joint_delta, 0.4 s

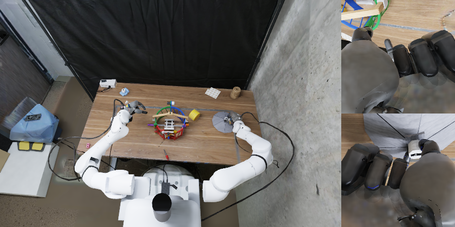R joints 35 -65 -135 -79 42 -9 -17, 638 -446 53, 7 14 -99, -80 61 2, 24, tips -71 -146 229, -69 -179 230, -31 -138 134, -12 -143 127, 7 -146 125. L joints 36 57 18 -134 2 64 -31, 554 197 262, 3 -56 -83, 84 46 -29, 31, tips -53 150 220, -52 191 221, -18 147 127, 0 153 117, 17 159 112. Camera -125 -11 1378, 51 2 -86, 5 -100 1

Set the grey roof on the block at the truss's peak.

R649416466363409457577476i500500500l500500500 L500500500500500500500503t500500500i500500500r500500500
